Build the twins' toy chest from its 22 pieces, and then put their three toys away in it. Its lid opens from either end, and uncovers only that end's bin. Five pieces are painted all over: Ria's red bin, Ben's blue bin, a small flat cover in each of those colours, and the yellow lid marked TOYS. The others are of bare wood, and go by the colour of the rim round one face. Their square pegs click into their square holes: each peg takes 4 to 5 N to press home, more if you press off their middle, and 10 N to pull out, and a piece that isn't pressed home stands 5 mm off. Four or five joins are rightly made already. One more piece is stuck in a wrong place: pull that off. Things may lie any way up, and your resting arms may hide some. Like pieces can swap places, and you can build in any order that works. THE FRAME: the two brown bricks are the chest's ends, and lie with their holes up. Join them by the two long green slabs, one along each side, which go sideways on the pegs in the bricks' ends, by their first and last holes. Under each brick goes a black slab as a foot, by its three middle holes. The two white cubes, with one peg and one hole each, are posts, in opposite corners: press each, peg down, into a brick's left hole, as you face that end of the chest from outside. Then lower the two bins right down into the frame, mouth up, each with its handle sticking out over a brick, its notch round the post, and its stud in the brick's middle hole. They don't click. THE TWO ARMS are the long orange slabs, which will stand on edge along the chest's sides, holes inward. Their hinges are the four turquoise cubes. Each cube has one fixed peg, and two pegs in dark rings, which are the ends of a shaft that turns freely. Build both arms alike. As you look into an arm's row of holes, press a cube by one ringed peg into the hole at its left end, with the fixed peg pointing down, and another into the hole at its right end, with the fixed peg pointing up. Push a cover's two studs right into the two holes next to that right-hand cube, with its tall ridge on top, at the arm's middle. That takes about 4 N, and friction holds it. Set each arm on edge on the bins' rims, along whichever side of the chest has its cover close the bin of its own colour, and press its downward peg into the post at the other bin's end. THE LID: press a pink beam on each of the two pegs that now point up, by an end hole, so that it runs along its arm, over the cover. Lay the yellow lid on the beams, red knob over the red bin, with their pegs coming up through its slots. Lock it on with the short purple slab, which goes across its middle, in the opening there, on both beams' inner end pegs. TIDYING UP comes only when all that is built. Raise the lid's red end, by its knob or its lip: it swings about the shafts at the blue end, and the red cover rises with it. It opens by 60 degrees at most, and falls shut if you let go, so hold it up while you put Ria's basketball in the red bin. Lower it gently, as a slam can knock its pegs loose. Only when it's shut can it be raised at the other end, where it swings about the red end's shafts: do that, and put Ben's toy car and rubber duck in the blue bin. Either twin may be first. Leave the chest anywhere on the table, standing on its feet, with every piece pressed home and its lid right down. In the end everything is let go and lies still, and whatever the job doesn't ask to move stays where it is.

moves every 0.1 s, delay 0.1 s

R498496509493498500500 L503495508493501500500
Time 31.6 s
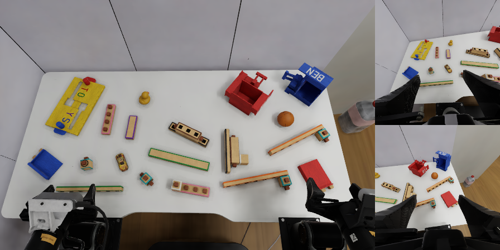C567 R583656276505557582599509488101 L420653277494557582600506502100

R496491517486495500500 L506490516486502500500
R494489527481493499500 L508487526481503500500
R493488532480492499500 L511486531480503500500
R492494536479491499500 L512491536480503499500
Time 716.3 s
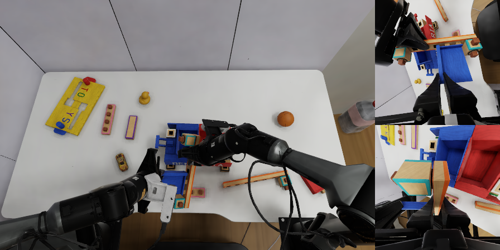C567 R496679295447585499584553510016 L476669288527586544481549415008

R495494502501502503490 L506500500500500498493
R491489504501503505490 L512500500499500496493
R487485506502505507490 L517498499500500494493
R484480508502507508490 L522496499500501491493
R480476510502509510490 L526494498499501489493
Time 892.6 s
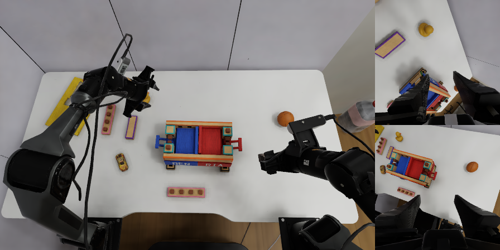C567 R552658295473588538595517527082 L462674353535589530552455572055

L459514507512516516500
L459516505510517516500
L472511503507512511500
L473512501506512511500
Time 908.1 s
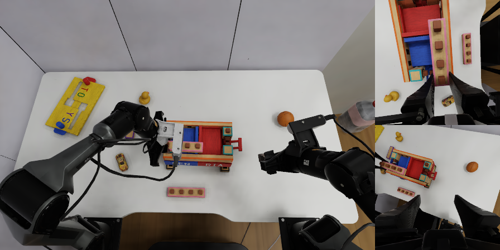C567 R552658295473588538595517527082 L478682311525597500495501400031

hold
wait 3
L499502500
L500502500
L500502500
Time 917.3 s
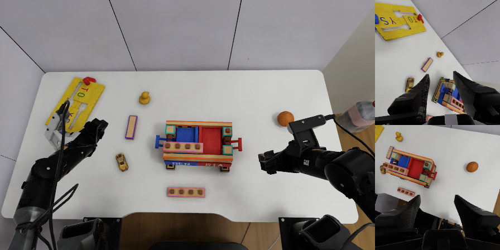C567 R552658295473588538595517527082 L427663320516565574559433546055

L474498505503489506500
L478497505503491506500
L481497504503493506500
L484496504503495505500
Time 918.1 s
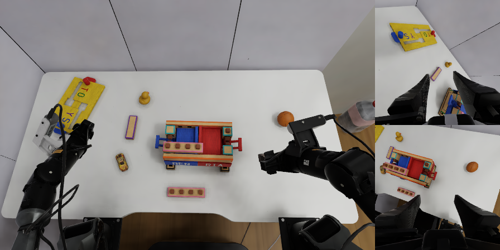C567 R552658295473588538595517527082 L416665320499564577557437553055

L490496504502496503500
L493496504502497502500
L496496504
L497496504
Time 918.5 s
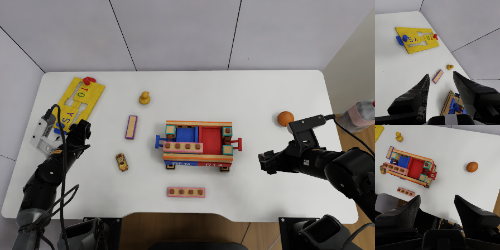C567 R552658295473588538595517527082 L413665320495564577557438555055

L497496504
L497496504
L497495505
L497495505
L497495505
L497495505
L497495504
L498495504
L498496504
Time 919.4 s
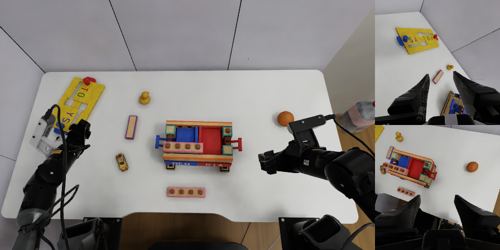C567 R552658295473588538595517527082 L413665320495564577557438555055

L498496504
L498496504
L498496504
L498496504
L498495503
L498495503
L499496503
L499496504
L498496504
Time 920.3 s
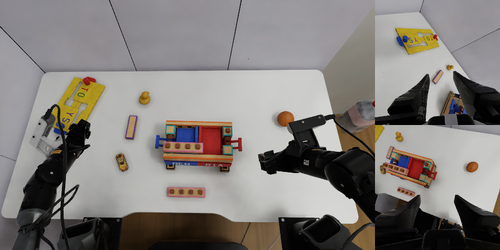C567 R552658295473588538595517527082 L413665320495564577556438555055

L499496504
L499496504
L499496503
L484499505502498509500
L469502506503495516500
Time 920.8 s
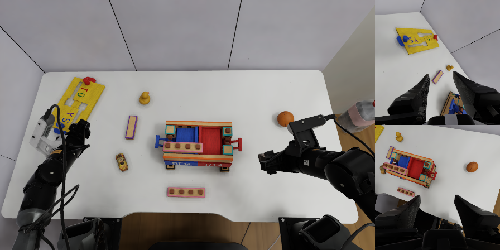C567 R552658295473588538595517527082 L413665320494563577556438555055

L464504509503496522500
L465505510502499525500
L474504512502504526500
L481503512501508526500
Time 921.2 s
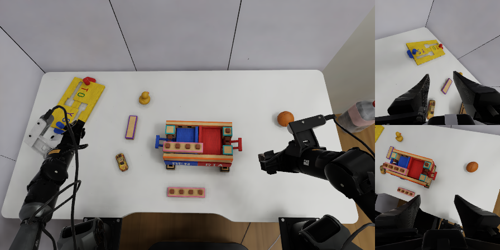C567 R552658295473588538595517527082 L403667322479560577566451556055

L491503514501512524500
L499504516500515521500
L506506516500517519500
L510507516499518518500
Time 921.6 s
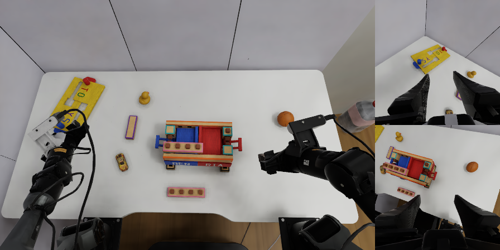C567 R552658295473588538595517527082 L400670325473556579583472548055

L514509515499519517500
L516510514499520516500
L521512512499522515500
L525513511499523515500
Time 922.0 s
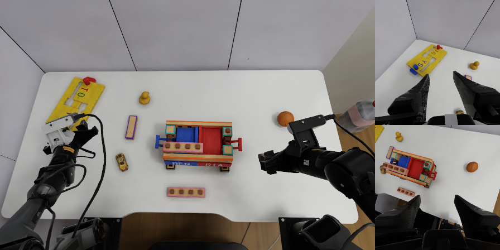C567 R552658295473588538595517527082 L403674329480555581595489531055

L528514509499523513500
L529515508498523512500
L531516506498524511500
L533518504498525511500
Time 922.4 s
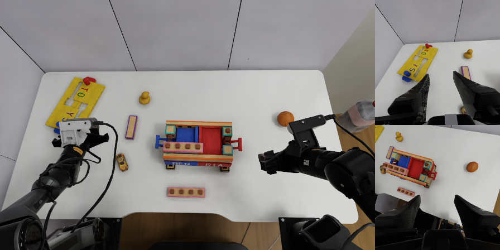C567 R552658295473588538595517527082 L411680332492556582600503507055

L535519500499525509500
L536519498499525508500
L537519495498525507500
L538519493498526506500
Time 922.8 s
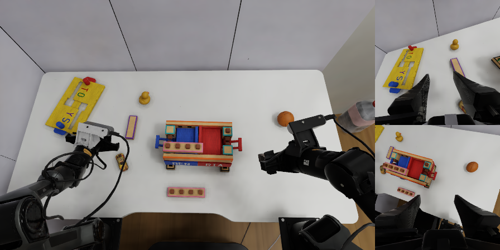C567 R552658295473588538595517527082 L421687331508559580597513480055

L539519489498526505500
L539519487498527504500
L539518483499527503500
L539518481499527502500
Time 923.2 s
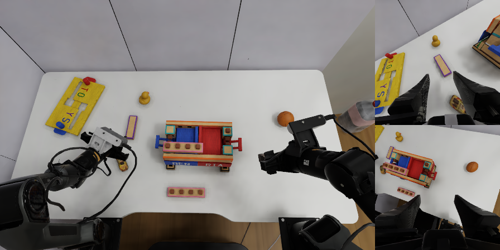C567 R552658295473588538595517527082 L433694328526563573587516454055

L539517477499527501500
L538517475498526500500
L537515472498526499500
L537514469498526498500
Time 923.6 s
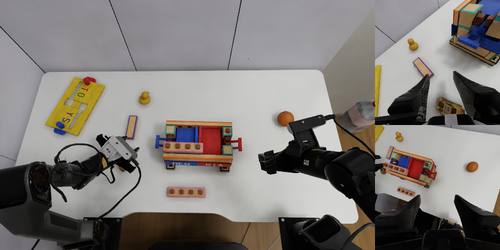C567 R552658295473588538595517527082 L445700321544566561571516431055

L526509478499519498500
L525507476499519497500
L526508472499520496500
L522505477499516497500
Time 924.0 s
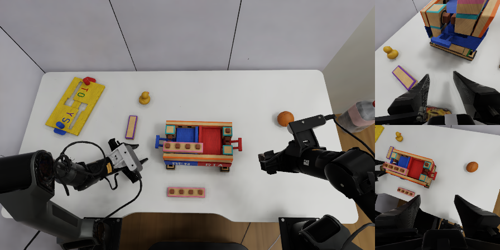C567 R552658295473588538595517527082 L453704313557566549555513417055

L523504473499518496500
L525504468498520495500
L520503473498516495500
L521502469499518494500
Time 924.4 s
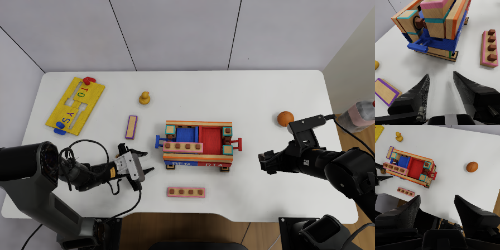C567 R552658295473588538595517527082 L460706305568564536539510408055

L521501465498519493500
L518500471498516494500
L517498470498516493500
L515497472498514493500
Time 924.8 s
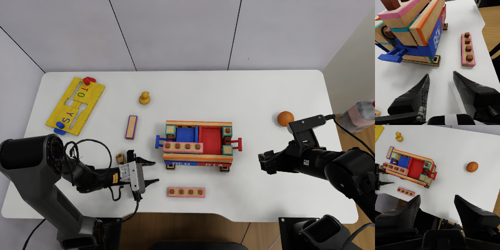C567 R552658295473588538595517527082 L466707296576561523523507403055

L514497472498514493500
L512497476499512494500
L510496479499510495500
L508496482499508495500
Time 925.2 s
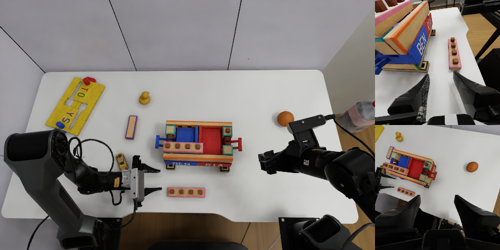C567 R552658295473588538595517527082 L470706289581557512511505401055

L507496484498507495500
L507496485498507496500
L506496486499506496500
L506496487499506496500
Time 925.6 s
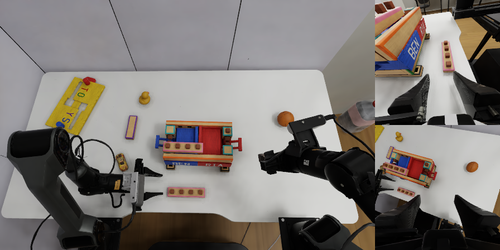C567 R552658295473588538595517527082 L471706285584554506505504400055

L506496487499506496500
L505497489499505496500
L504497491499504497500
L503498494499503498500
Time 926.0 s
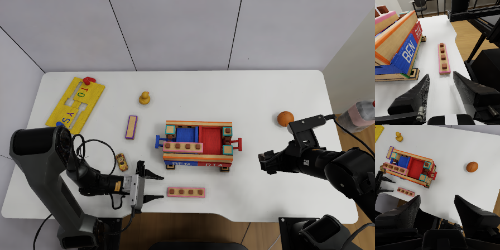C567 R552658295473588538595517527082 L472705283585552503501503400055

L503498495
L503498495
L502498496
L502498496
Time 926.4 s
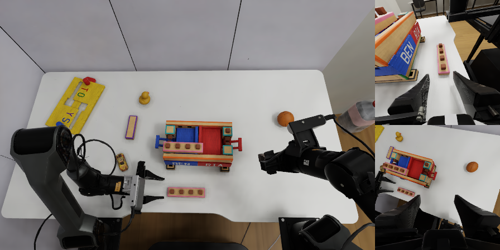C567 R552658295473588538595517527082 L473705282585552502500504400055

L502498496
L502498496
L502498497
L502498496
L502498497
L502498497
L502498497
L502498497
L502498497
L502498497
L502499498
hold
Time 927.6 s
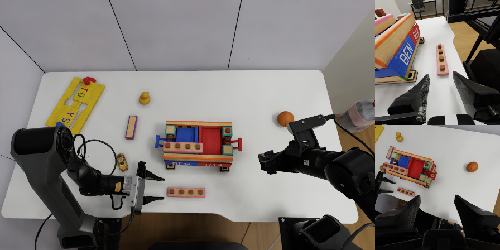C567 R552658295473588538595517527082 L473705282586551501499504400055

hold
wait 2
L505505498
L510510496499501500500
L515512498
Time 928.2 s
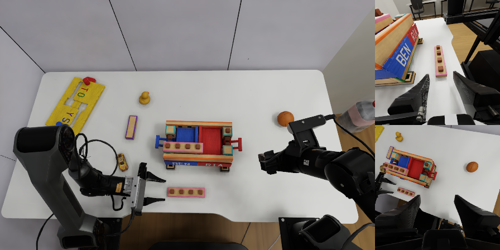C567 R552658295473588538595517527082 L474705280586550498497501400055

L517513501
L515510504
L513509506503498500500
L509506507503499500500
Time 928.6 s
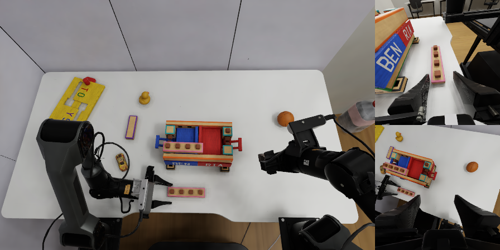C567 R552658295473588538595517527082 L480709278586551497497499400055

L506505508503499500500
L503503508503499500500
L501502507503499500500
L501501507503500500460
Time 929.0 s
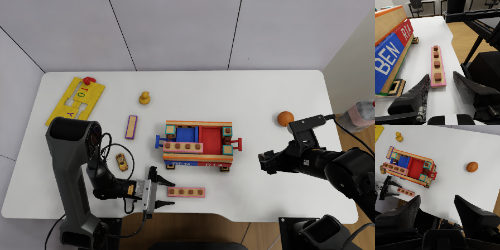C567 R552658295473588538595517527082 L481710278586551497497499400055

L501501507503500500460
L500502507503500501460
L500502506503500501470
L500501506503500500470
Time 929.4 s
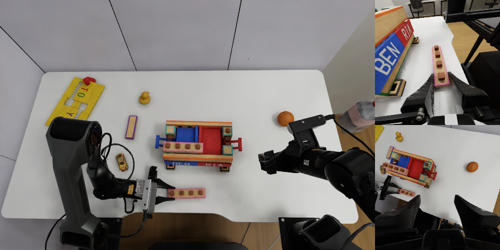C567 R552658295473588538595517527082 L481710279586550497497499400031

L500501506503500500470
R498500498501495499472 L501487508505500500490
R496501497502490497472 L502472511506500500490
R496501497502491497485 L502473509505500500490
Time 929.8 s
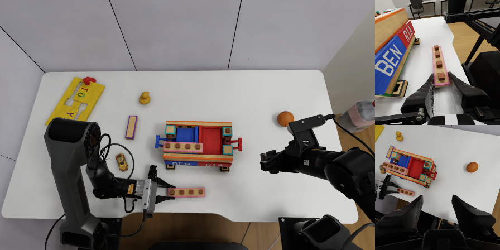C567 R552658295473588538594516529063 L482708280587550499498502400031

R495502495502488496500 L503472509509501499490
R493503494503484495500 L505470514514501498490
R494503494502485495500 L505474514514501498490
R494503493503484495500 L507472515516501498490
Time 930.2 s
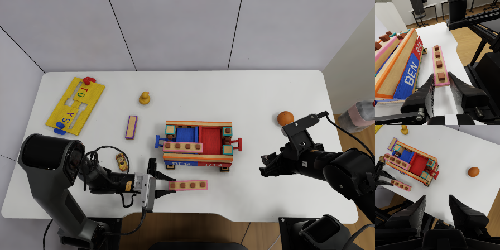C567 R551658294472589537590511542055 L483697284588548504497513401031

R493503493503483495500 L508468517518501497490
R494503493503485495500 L507471516516501497490
R494503493503485495500 L509468516516500497490
R494503493503484495500 L511463517517501496490
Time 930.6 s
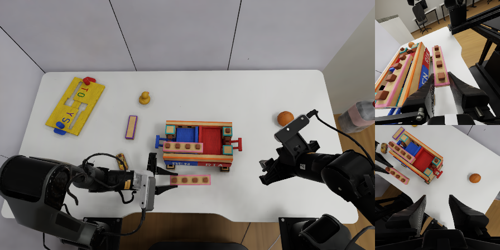C567 R550659293471589535582505556055 L486688286589544509496528404031

R495503494503485495500 L511462517517501496490
R495503494503485495500 L515461516514501495490
R495503493503485496500 L518461515512501495490
R495503493503484495500 L521458514512502494490
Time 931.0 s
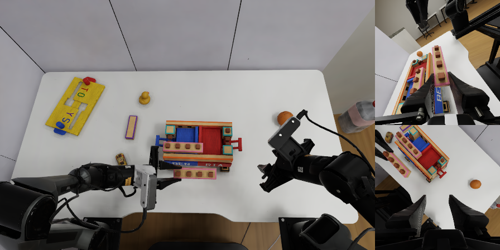C567 R549660292470589533572499569055 L490677289592538512495543410031

R496502494502488497500 L514469513509500496490
R496502494502488497500 L521474513503501496490
R496503494502487496500 L529477513499502497490
R495503492503485496500 L537475514497503497490
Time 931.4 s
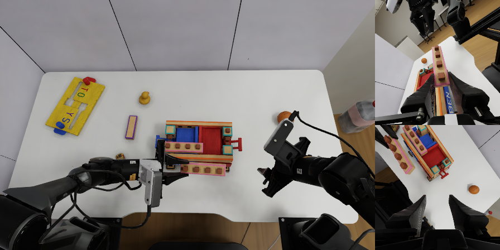C567 R548660291469589532562493578055 L496668291594533510492549413031

R494503491503484496500 L539490513491502499490
R494504491503484496500 L537503511488501502490
R495503492503485496500 L532511510488500503490
R496503494502489497500 L522507510492499502490
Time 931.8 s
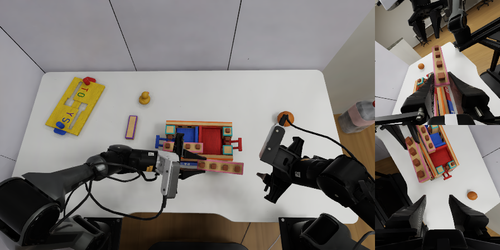C567 R547660289468590530548488587055 L508667292594534501487539409031

R497502495502490498500 L519502508494499501490
R497502495502491498500 L519499506495499501490
R497502495501491498500 L519499505496499501490
R497502495501492498500 L516499505497499501490
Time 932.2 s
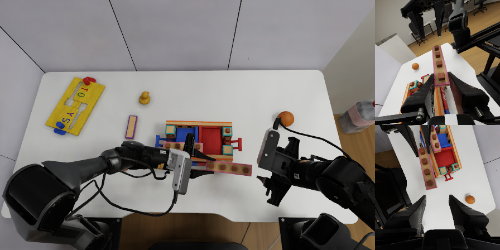C567 R546661289468590529537484591055 L514670292593536495484530406031

R497502495501493499500 L514499505498498500490
R497502495501494499500 L512498506498498500490
R498502495500495499500 L512497506
R498501496500496499500 L510495508499498499490
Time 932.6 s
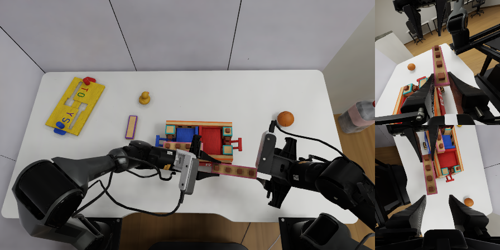C567 R545661288467590528531482593055 L517672291592537492482526405031

R497502495501492498500 L507494509
R496503493503487497500 L505494509
R497503494502489497500 L504494508502498499490
R498502495501493498500 L504493508502498499490
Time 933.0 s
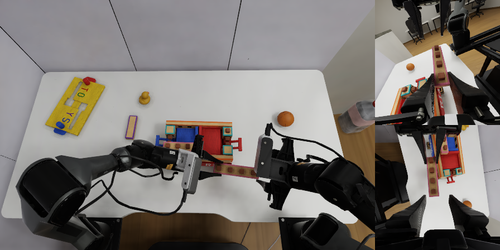C567 R545661287467590527522479595055 L519672291592538492482524405031

R499501497500497500500 L504493508502498499490
R499501497 L503493508502498499490
R500501498 L503494508502498499490
R499501498 L503494508502498499490
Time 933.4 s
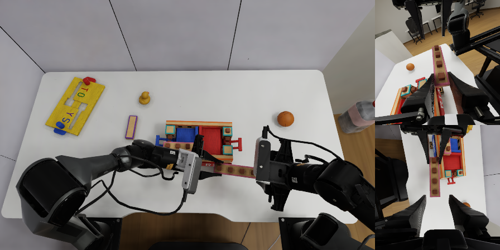C567 R544661287467590527518478596055 L519672291592538492482523404031

R499501498 L503494508502498499490
R500501498 L503494508502498499490
R500501498 L503494508502498499490
R499501498 L503494508502498499490
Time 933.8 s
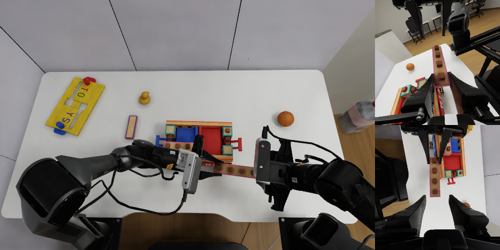C567 R544661287467590527518478596055 L519672291592537492482523404031

R499501497 L502495507502498499490
R499501498 L502496505
R500501498 L501497503
R500501498 L501496503
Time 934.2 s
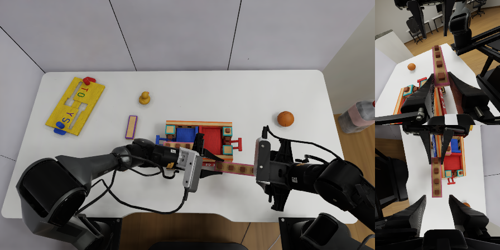C567 R544661287467590527517478596055 L519672292592538493483524405031

R500501498 L501496503
R499501498 L501497503
R499501498 L501497502
R499501497 L501497502
R499501497 L501497502
R500501498 L501497502
R500501498 L501497502
R500501498 L500497502
R499501498 L500497501
R499501498 L500498501
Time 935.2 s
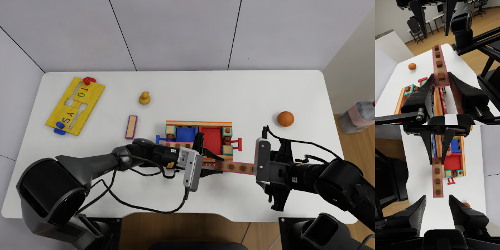C567 R544661287467590527517478596055 L520671293593537494484524404031

R499501498 L500498501
R499510502499498500500 L500498501
R498516506499497500500 L500498500
R497519508500496500500 L500498501
R496517509500496501500
R497512506
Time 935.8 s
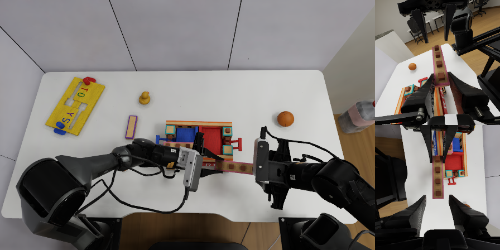C567 R544665288466590526515478596055 L520671293593537494484525404031

R496510505
R496509504
R496510504
R496510503
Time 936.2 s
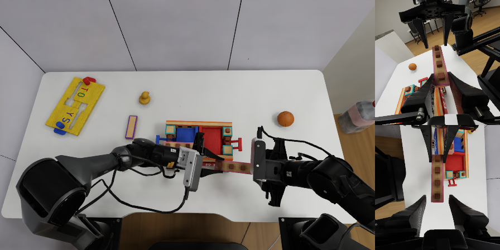C567 R543668290465590525513478597055 L520671293593537494484525404031

R496510503
R495510503
R496508502
R497506501500500500460
